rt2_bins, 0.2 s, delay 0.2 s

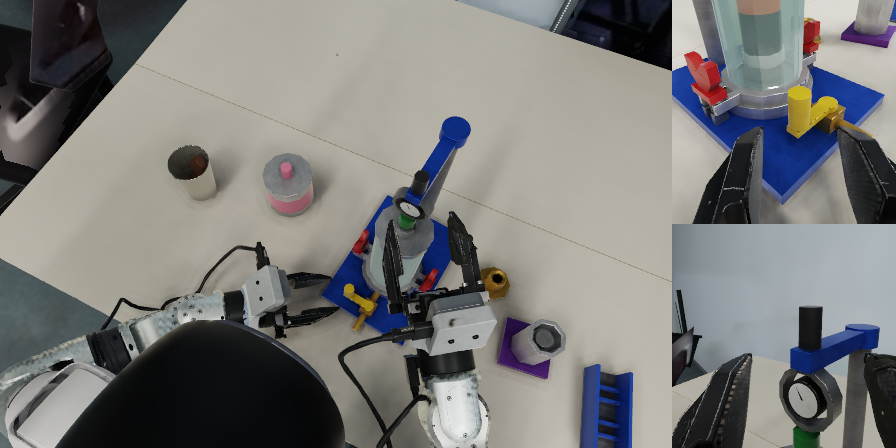R 295 -12 263, 72 62 31, 65 -76 0, 55. L 240 67 47, 69 -70 -18, -72 -70 0, 37. Camera 92 -37 697, 34 21 -92, 52 -85 0

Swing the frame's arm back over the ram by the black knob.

0 126 126 128 129 127 128 0 126 131 131 129 128 128 1
